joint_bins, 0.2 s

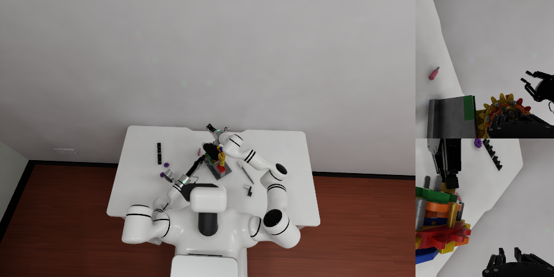R joints 63 104 68 77 32 -64 103, 543 15 262, 65 33 -69, 42 59 69, 23. L joints -1 -129 -77 -45 -152 54 250, 417 47 169, 81 -58 4, -9 -5 99, 22. Camera -157 -18 1373, 50 3 -87, 4 -100 -2

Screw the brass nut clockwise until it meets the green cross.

128 128 128 128 128 128 128 95 129 128 128 127 128 128 127 0
